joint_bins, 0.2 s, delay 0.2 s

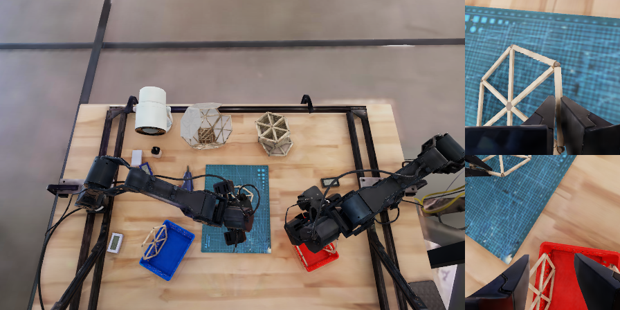R joints 30 83 65 -60 23 88, -89 -179 156, 24 37 -90, 52 -83 -20, 34. L joints -12 120 82 -32 -22 -18, -36 -3 54, 30 -41 -86, -95 -22 -23, 4. Camera -305 15 1054, 42 0 -91, -1 -100 0

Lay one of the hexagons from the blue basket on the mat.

143 139 138 123 132 156 113 132 128 119 143 142 126 0
